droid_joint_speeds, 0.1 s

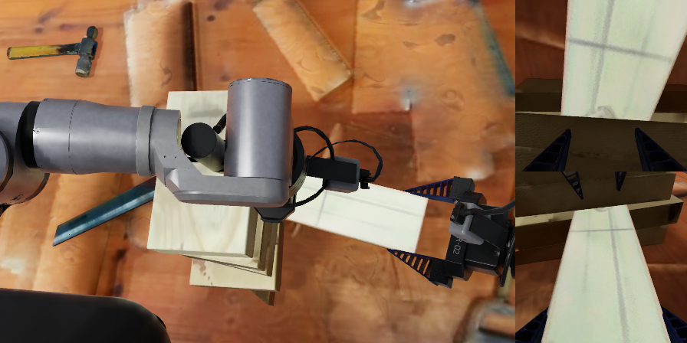R joints -42 -87 86 -86 -11 -60 -53, 297 -241 100, 23 92 -32, 97 -24 -1, 89. L joints -112 20 -89 -84 -84 -77 -87, 340 -65 138, 11 5 -99, -99 4 -11, 56. Camera 145 -209 891, 27 23 -94, 7 -97 -22

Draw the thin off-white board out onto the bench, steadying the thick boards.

[0.00, 0.01, 0.01, 0.17, 0.02, -0.17, 0.02, 0.53, 0.00, 0.00, 0.00, 0.00, 0.00, 0.01, 0.00, 0.47]
